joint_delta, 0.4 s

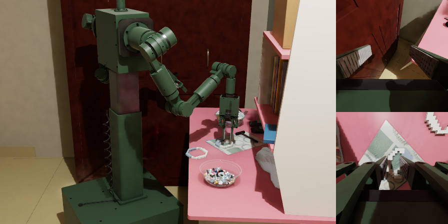R joints 120 -88 80 91 7 -120 -33, 422 -456 57, 0 0 -100, -70 72 0, 29. L joints -75 -113 129 -109 51 70 -27, 568 240 103, 71 4 -70, 1 -100 -4, 85. Torso joints 221. Base. Head -49 46. Camera -740 -1941 869, 45 82 -34, 88 -48 0

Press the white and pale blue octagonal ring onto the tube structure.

R358511529683485462473501 B500500500 E501500
